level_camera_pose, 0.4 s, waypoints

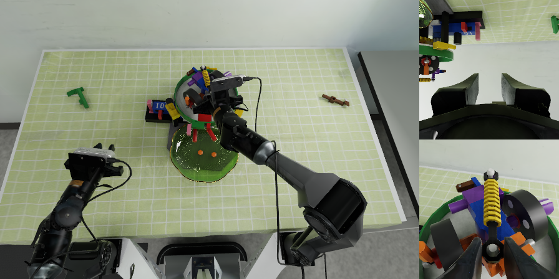R 26 636 437, -20 51 83, 97 -2 25, 18. L -268 650 258, 12 42 90, -99 0 13, 28. Camera 868, 3 91 41, 100 -3 0
R506659359480551583597498525018 L433662315512542590401500513028

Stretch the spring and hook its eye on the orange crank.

R506658359481558579597498525000 L433662315512542590401500513029
